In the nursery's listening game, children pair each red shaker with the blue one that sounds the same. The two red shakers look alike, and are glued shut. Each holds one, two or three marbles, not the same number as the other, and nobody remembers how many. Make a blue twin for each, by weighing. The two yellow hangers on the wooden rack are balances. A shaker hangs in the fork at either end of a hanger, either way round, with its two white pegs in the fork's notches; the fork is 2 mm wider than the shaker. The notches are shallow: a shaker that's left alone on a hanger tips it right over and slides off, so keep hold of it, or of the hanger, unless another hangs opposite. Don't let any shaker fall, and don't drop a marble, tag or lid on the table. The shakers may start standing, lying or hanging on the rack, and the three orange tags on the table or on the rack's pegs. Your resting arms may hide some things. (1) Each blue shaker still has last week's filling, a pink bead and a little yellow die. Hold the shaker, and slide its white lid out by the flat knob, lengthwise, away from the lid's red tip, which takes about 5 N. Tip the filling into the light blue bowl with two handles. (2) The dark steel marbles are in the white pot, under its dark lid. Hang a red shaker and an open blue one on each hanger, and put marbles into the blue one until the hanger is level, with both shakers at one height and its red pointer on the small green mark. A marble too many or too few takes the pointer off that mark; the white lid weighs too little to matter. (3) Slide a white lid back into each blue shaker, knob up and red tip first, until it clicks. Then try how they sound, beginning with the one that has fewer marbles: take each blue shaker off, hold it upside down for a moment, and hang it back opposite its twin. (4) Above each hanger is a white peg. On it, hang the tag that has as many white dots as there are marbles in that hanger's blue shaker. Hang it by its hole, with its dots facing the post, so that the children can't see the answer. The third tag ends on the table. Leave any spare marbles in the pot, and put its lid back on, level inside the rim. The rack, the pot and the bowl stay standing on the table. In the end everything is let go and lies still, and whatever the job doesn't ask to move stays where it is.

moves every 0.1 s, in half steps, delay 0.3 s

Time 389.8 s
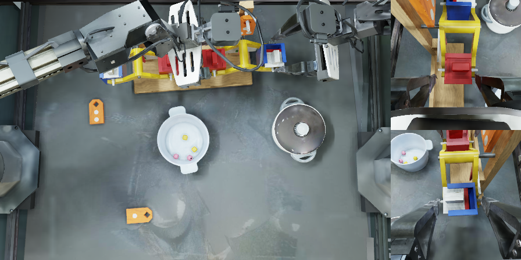C583 R543672310423564495493499600057 L509675308546589503492501600059

L520464488503502490500
L519466490505502491500
L519464490502502491500
L518466489502502491500
L519466487502502491500
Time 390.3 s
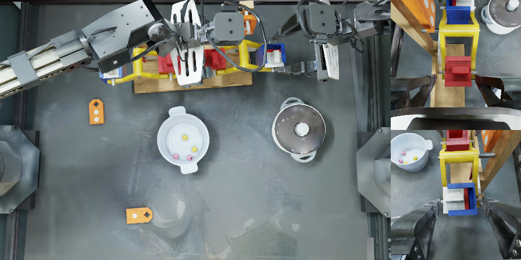C583 R543672310423564495493499600057 L510674308546589504493500600059

L520464488503502490500
L518464489503502490500
L518464489503502490500
L518466489502502491500
L518466489502502491500
L516464487502502491500
L518464489503502490500
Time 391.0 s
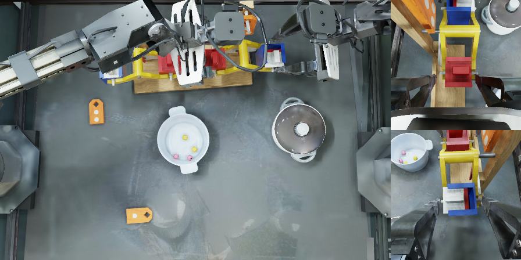C583 R543672310423564495493499600057 L510674308546589504493500600059

L519464490503502490500
L518466489502502491500
L516464490502502491500
L500500500500500500500
L500500500
L503492500
L506478500
L507476495502500494500
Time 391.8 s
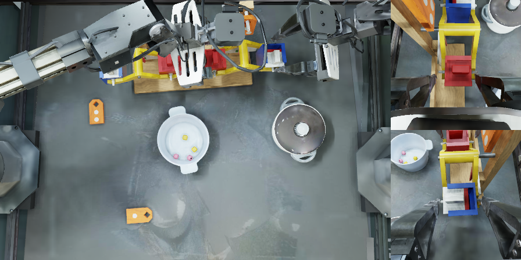C583 R543672310423564495493499600057 L509676308544590503493500600059

L508476496502500494500
L508474496502502494500
L511472496502502494500
L511472496502500494500
L513472498504500493500
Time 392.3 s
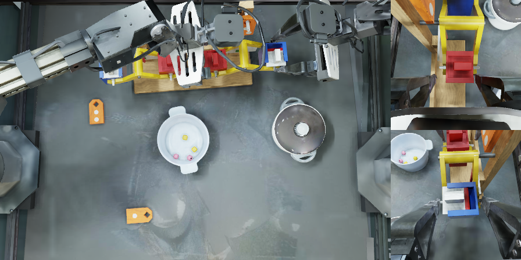C583 R543672310423564495493499600057 L508678309543590503492500600059

L514468499503500490500
L514468496502500491500
L512468495502502491500
L512468495502502491500
L514452493502500491500
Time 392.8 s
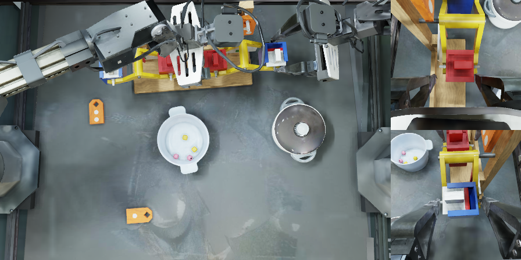C583 R543672310423564495493499600057 L508678309542591503493501600059

L515436494504500493500
L515420494505502491500
L515408494503502490500
L512398492503502490500
L508390494505500488500
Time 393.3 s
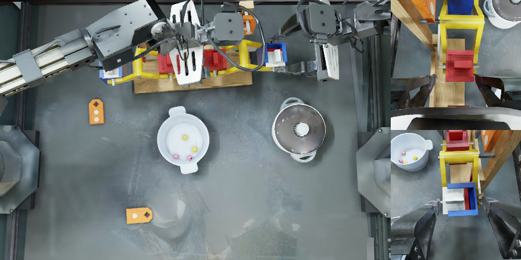C583 R543672310423564495493499600057 L508677309541591502492501600059

L497390482504500485500
L482388472503500481500
L472390465501500480500
L464400459500500482500
L456412460497498485500
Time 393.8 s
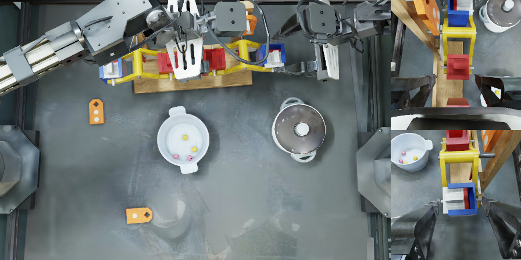C583 R543672310423564495493499600057 L507667308540592501492502600059

L453416460499498486500
L449422462498498487500
L447428460498500487500
L443436462498500490500
L439438464499500492500
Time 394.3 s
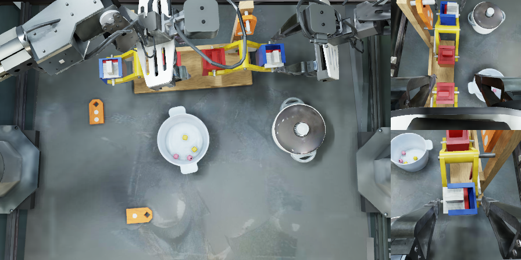C583 R543672310423564495493499600057 L497653301546589500491505600059

L437446463499500492500
L438454465498500493500
L436462467498500496500
L435468468
L435476468501502498500
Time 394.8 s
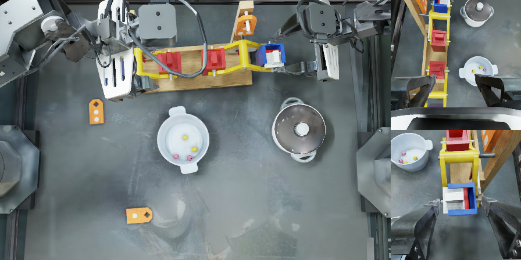C583 R543672310423564495493499600057 L484646294547588497490508599059

L442480472503504500500
L457484479
L465488486504504498500
L471492488506504500500
L475490489506502500500
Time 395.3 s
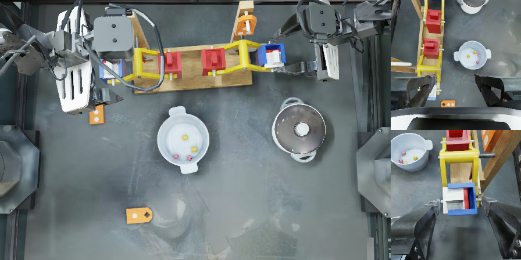C583 R543672310423564495493499600057 L469644289544590496489510599059

L481490492505502497500
L485490490505504497500
L488488492505504497500
L498492496509504492500
L508492499515504489500
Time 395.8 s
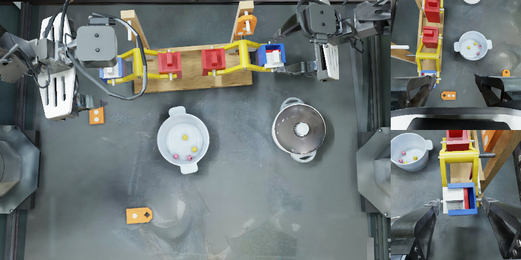C583 R543672310423564495493499600057 L463646288541591497490508599059

L514492499516506487500
L514488493511506491500
L511484491506504492500
L508484491505504494500
L506484492504504493500
